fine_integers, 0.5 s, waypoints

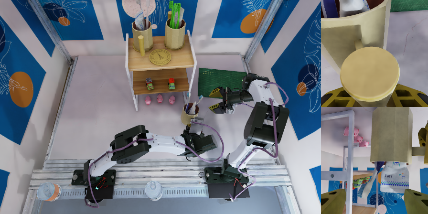R 312 -256 175, 15 83 -54, -98 19 1, 62. L 225 -171 71, 84 -15 -52, -19 -98 -3, 19. Camera -164 -7 960, 50 0 -87, -2 -100 -1
31202,-25650,17475,-14366,17415,7895,6179,22466,-17060,7133,26608,-2781,15042,1900

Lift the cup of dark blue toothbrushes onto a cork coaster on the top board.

31202,-25620,17514,-14359,17345,7909,6148,22512,-16714,9444,26267,-2278,15590,0
